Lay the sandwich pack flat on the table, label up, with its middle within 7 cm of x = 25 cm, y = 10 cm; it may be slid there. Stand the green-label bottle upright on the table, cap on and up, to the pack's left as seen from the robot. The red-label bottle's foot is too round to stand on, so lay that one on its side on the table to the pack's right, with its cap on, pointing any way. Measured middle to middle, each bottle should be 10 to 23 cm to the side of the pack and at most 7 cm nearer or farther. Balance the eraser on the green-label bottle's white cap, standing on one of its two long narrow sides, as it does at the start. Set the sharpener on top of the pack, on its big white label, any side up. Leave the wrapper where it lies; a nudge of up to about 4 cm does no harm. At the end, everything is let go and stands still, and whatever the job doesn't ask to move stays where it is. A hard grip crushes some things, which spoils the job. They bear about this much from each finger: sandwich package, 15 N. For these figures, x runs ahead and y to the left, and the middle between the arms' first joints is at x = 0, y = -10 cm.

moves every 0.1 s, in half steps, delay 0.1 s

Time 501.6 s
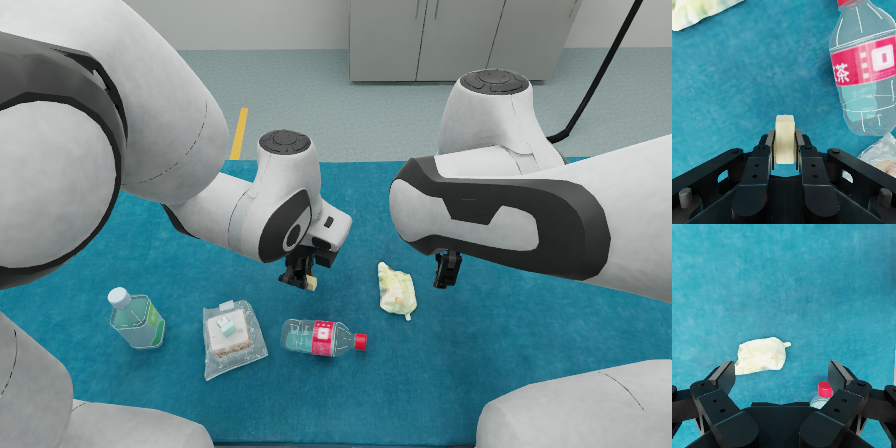C551 R540648349500600500486500401085e566533245 L480677360501600498461499408016e447530288

L382404476504532502490
L369392470506536501490
L367388464506536499490
L368388462506538499490
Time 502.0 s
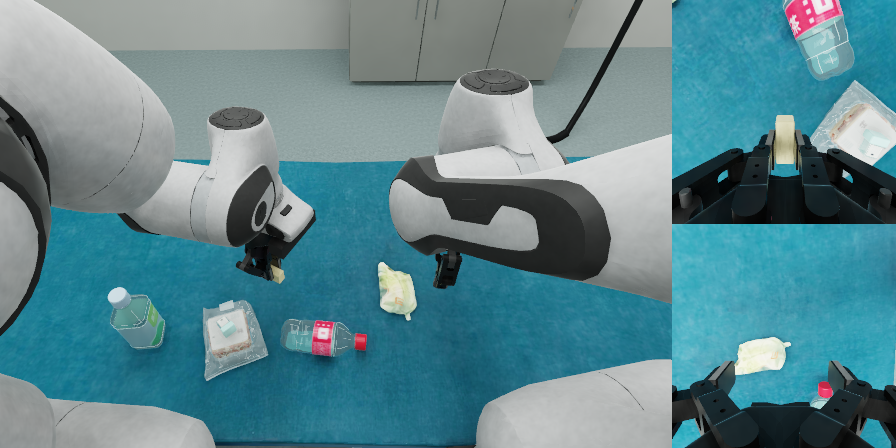C551 R540648349500600500486500401085e566533245 L461664358500600497445498416016e443527270

L370392459506538499490
L368406460506538499490
L364418460506538501490
L358442459504538502490
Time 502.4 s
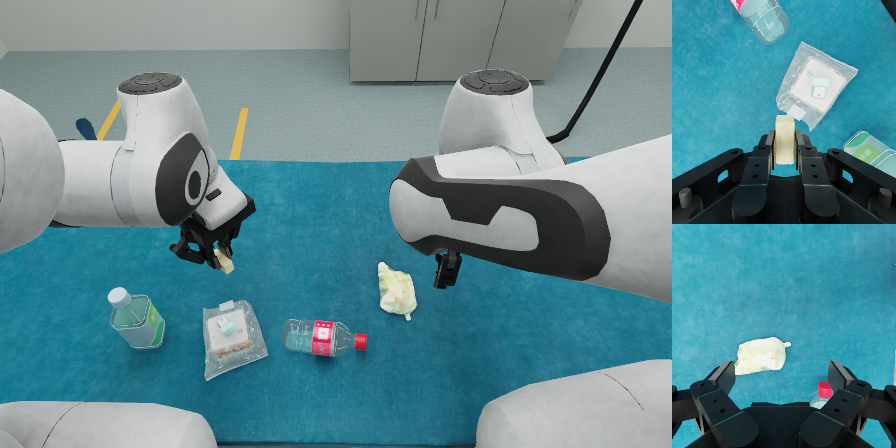C551 R541648349500600500486500401085e566533245 L441649353501600498431500428016e439529251

L356460459504538503490
L366478462502536504490
L379492466502532502490
L410498473500524502490
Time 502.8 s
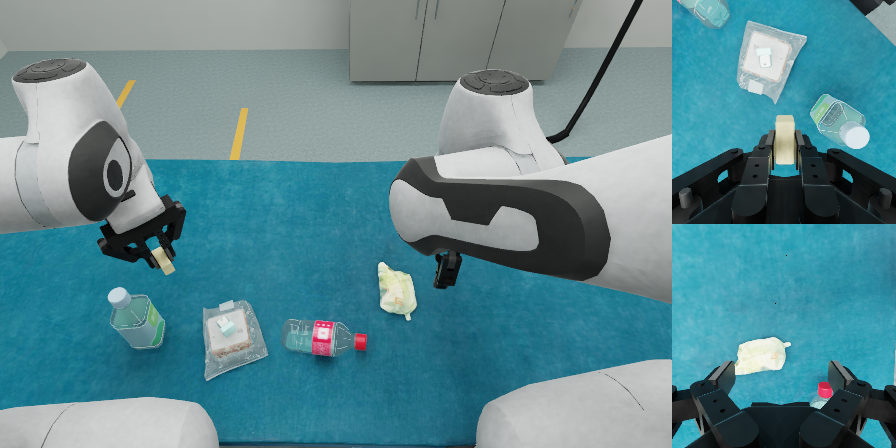C551 R541648349500600500486500401085e566533245 L421644348501600500419501441016e438531242

L435500480500518502490
L464500488500512504490
L481500494500508504490
L489498495500506504490
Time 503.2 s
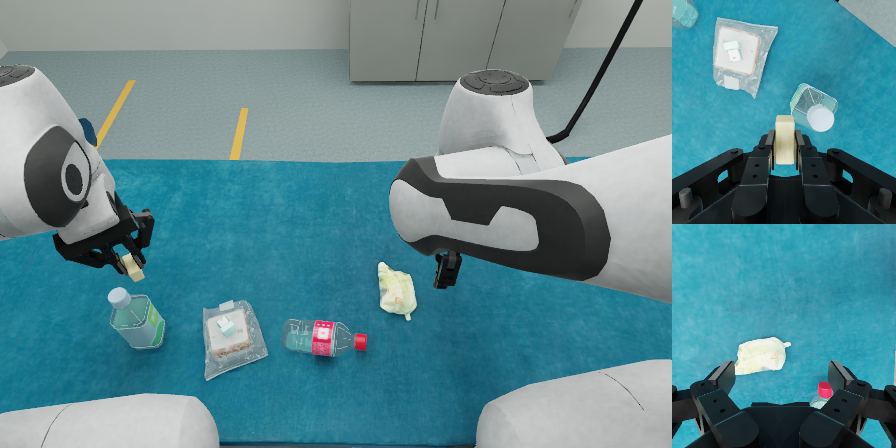C551 R541648349500600500486500401085e566533245 L414644346502600500416501446016e438532241

L492498497
L492498497
L492498497
L494498497
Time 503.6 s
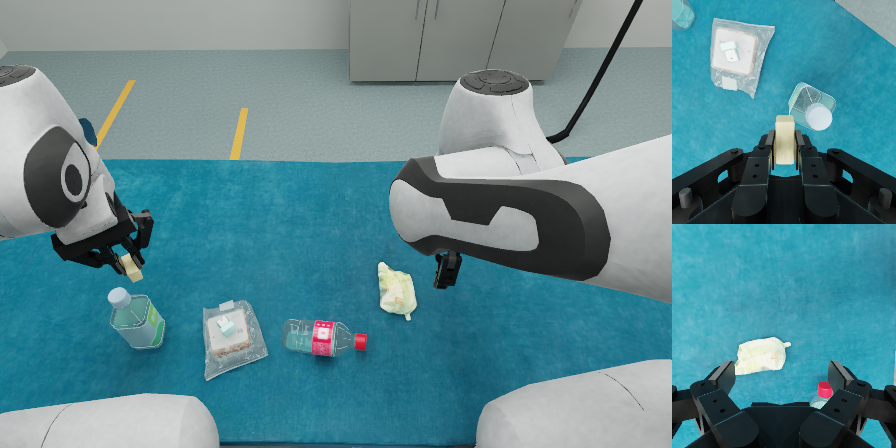C551 R541648349500600500486500401085e566533245 L413644346501600499415500448016e438532240

hold
hold
L504500500
L506502499
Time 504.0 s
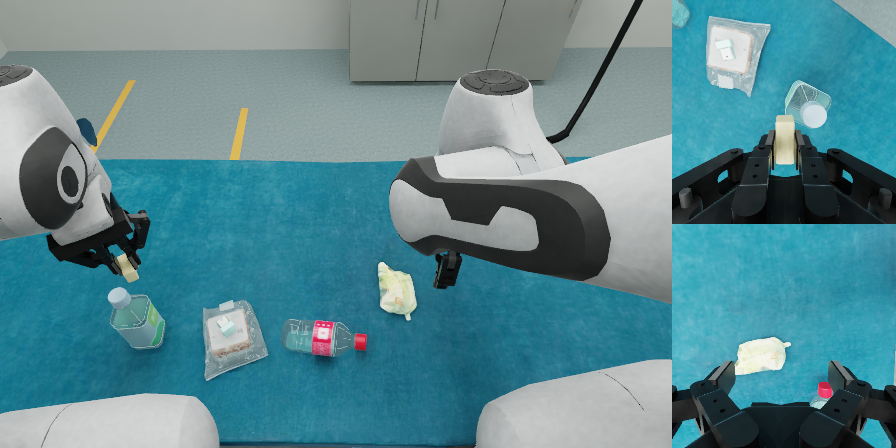C551 R541648349500600500486500401085e566533245 L412644346500600500415500448016e438532240

L504502500
hold
hold
hold
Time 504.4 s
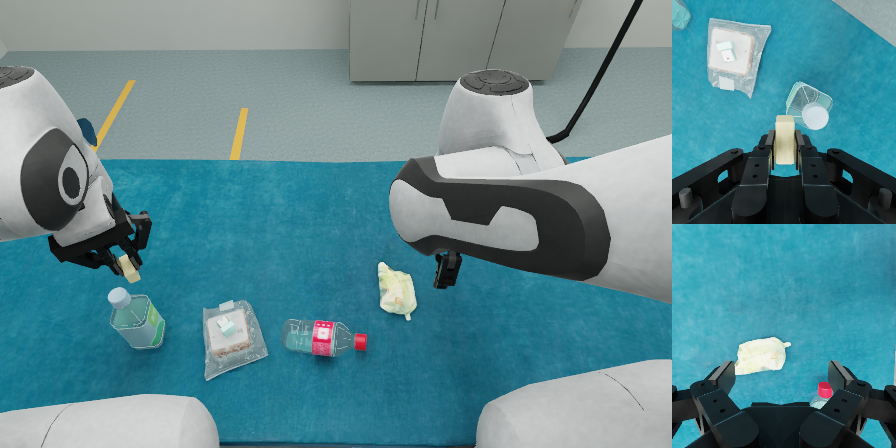C551 R541648349500600500486500401085e566533245 L412644346500600500414500449016e437532239

hold
L495502495
L491502489
L481506476
L472510467
L467514462
L465518460
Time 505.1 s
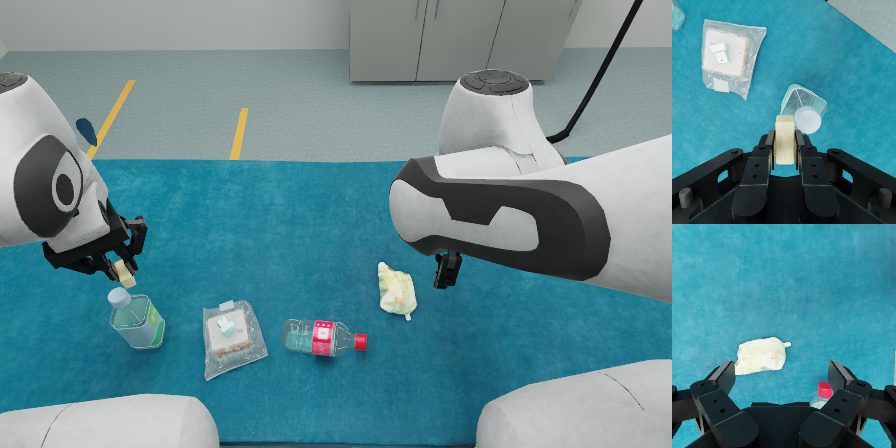C551 R541648349500600500486500401085e566533245 L410645342500600499415500448016e437533238

L474518471
L482518482
L489514493
L490512499
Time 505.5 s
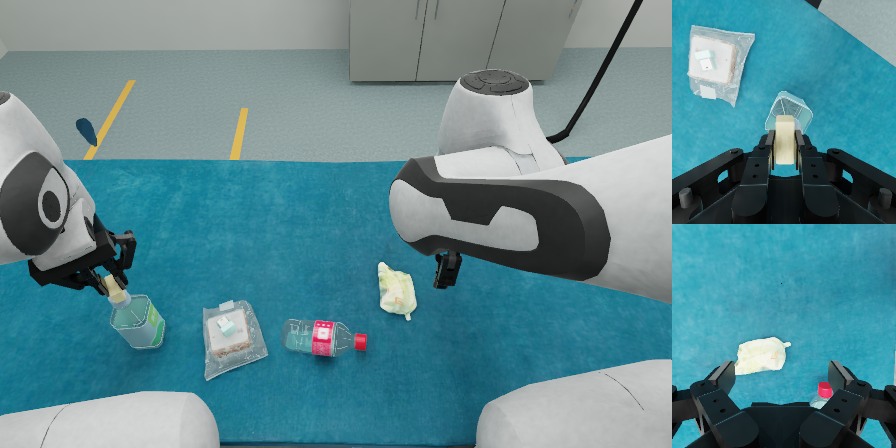C551 R541648349500600500486500401085e566533245 L408648338501600498415500448016e438533236

L490508503
L488506503
L488506503
L488504503
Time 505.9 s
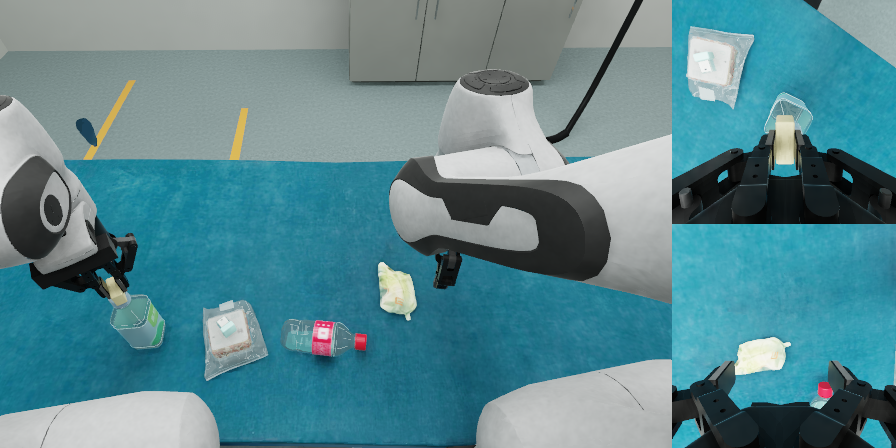C551 R541648349500600500486500401085e566533245 L408648338501600498415500448016e438533236

L488504503
L490504503
L494504503
L498502502
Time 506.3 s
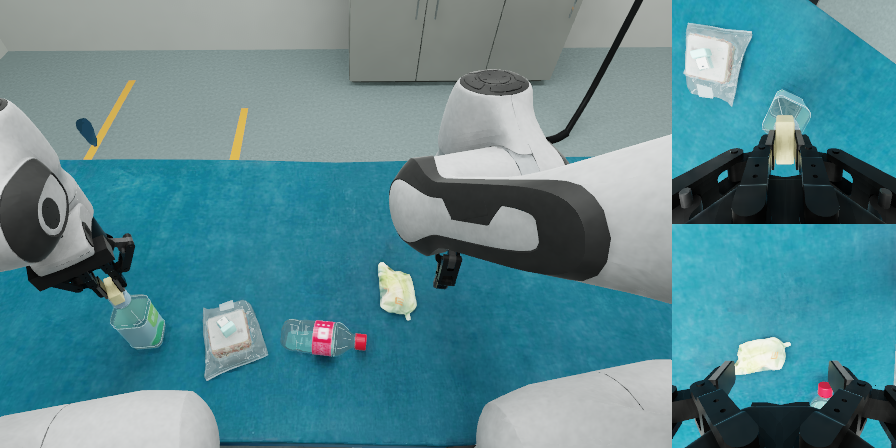C551 R541648349500600500486500401085e566533245 L407648338500600500415500448016e439533236

hold
L500500502498500500534
L500500502498500500534
L500500502498500500534
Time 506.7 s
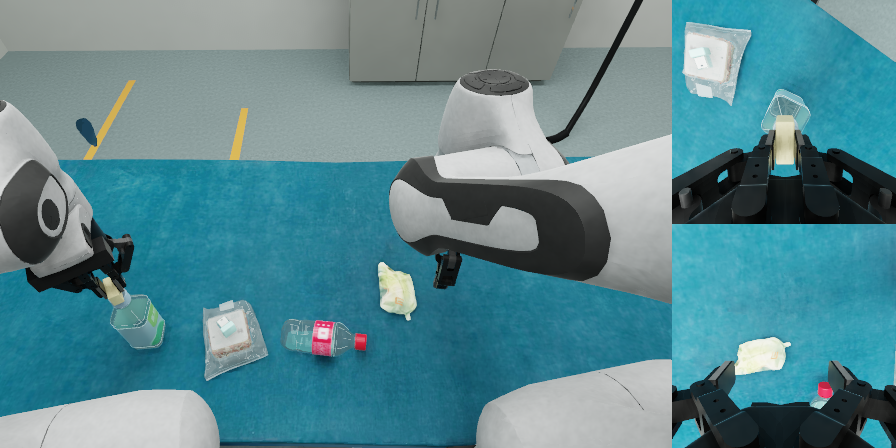C551 R541648349500600500486500401085e566533245 L406649338500600500414500448021e439533236

L500498502500500500525
L500496502500498500516
L498496502500498500507
L498490502
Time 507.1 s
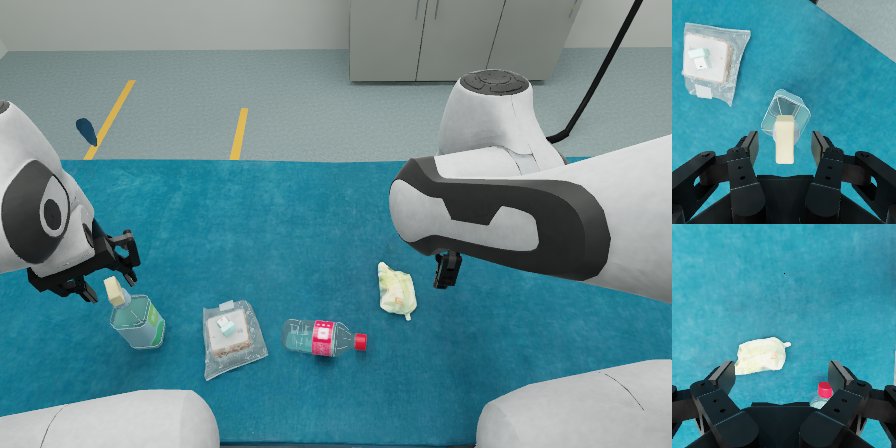C551 R541648349500600500486500401085e566533245 L406649338500600500414500449050e439533236

L500484502
L499466506
L499450506
L495426513
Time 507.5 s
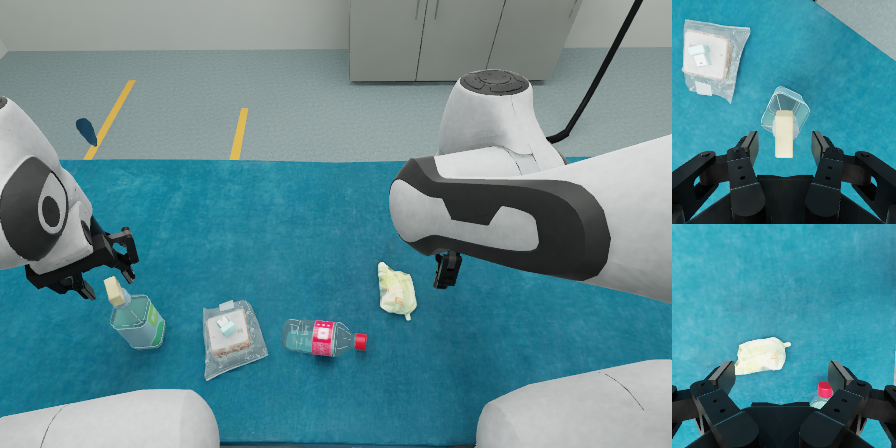C551 R541648349500600500486500401085e566533245 L405647340499600500414499449050e439533236

L492406519
L491402525
L491406529
L497428525
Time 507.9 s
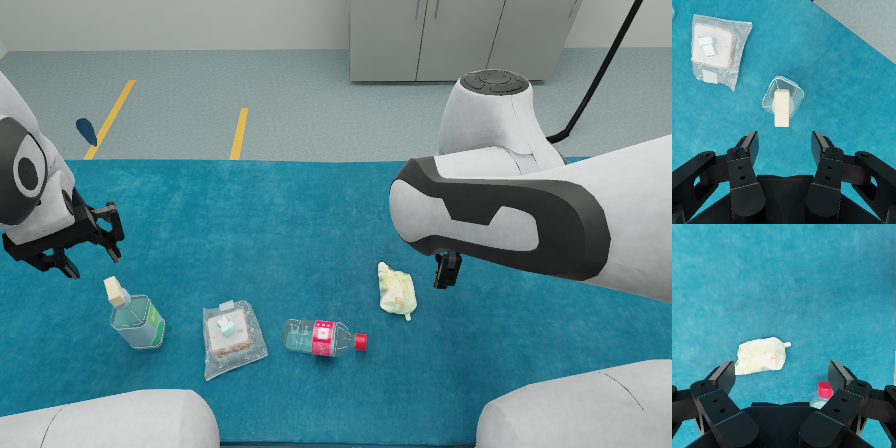C551 R541648349500600500486500401085e566533245 L402634344498600501415499447050e440534235

L500448518
L507470509495502495500
L510484503495502495500
L512492501495502495500
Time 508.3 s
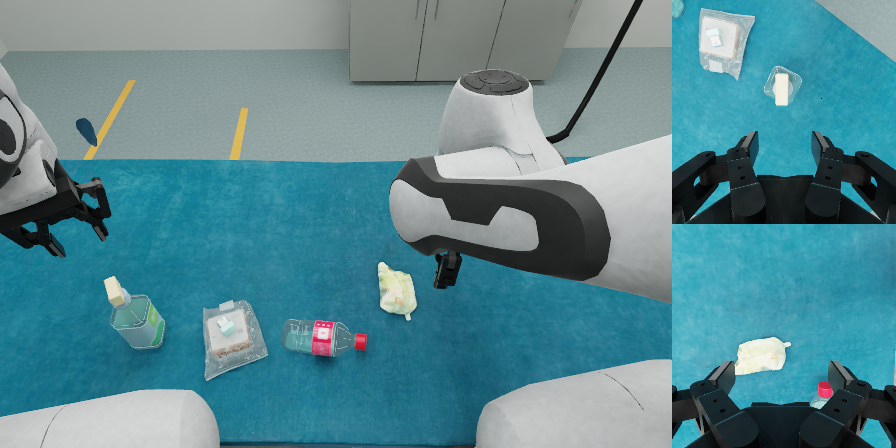C551 R541648349500600500486500401085e566533245 L401628346497600502415499447050e440534235

L514494498495502495500
L514494496495502495500
L514494496497502494500
L510494499
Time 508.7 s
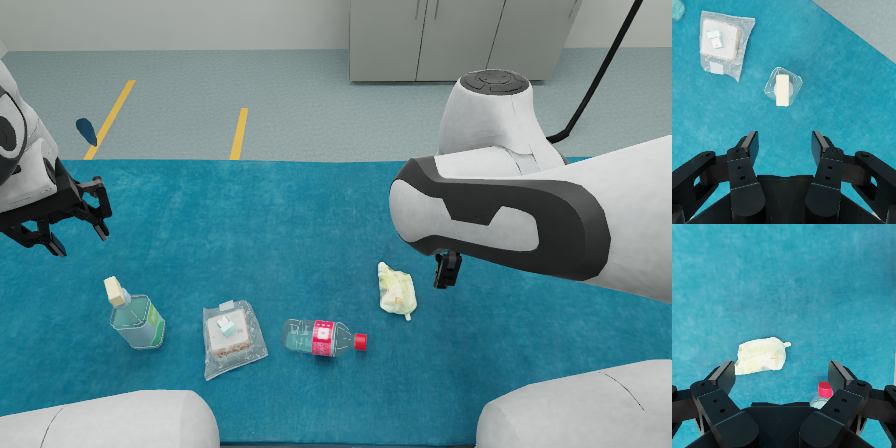C551 R541648349500600500486500401085e566533245 L402628346498600500415499448050e439534235

L506496499
hold
hold
hold
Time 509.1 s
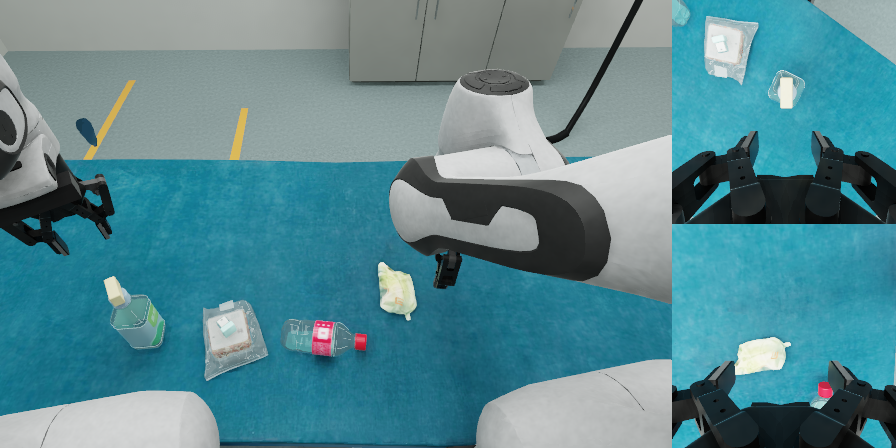C551 R541648349500600500486500401085e566533245 L403628346500600500414500448050e439534235

hold
hold
hold
hold
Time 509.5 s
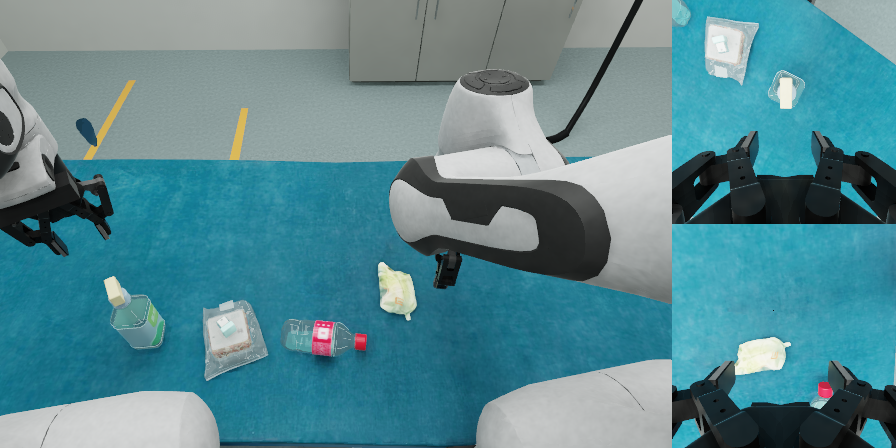C551 R541648349500600500486500401085e566533245 L402628346500600500414500448050e439534235

hold
hold
hold
hold
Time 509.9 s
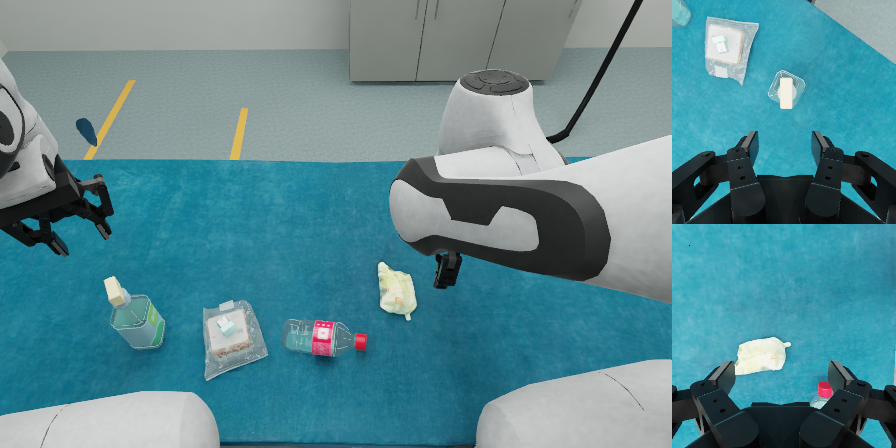C551 R541648349500600500486500401085e566533245 L402628346500600500414500448050e439534235

hold
hold
hold
hold
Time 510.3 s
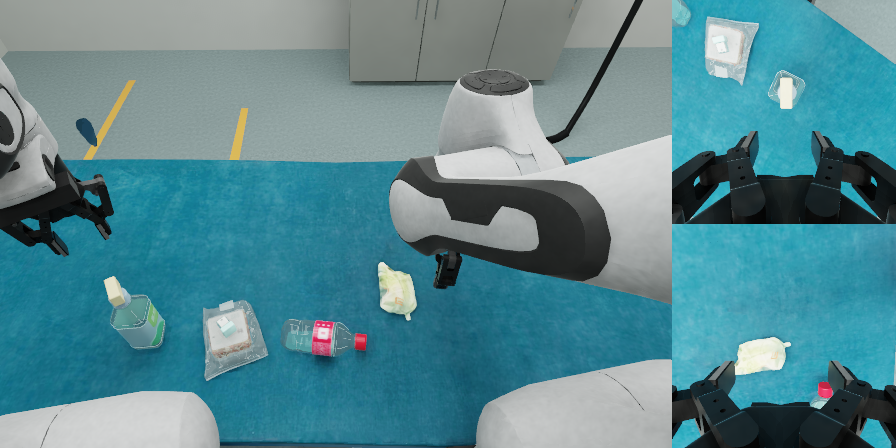C551 R541648349500600500486500401085e566533245 L402628346500600500414500448050e439534235

hold
hold
hold
hold
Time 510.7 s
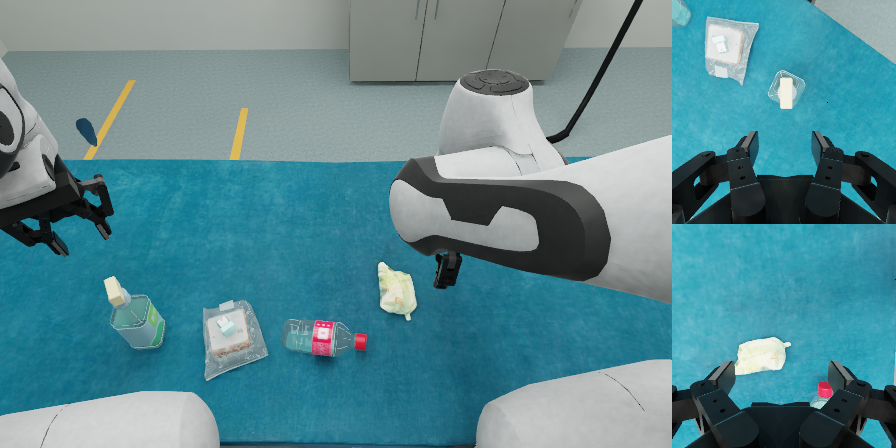C551 R541648349500600500486500401085e566533245 L402628346500600500414500448050e439534235

done
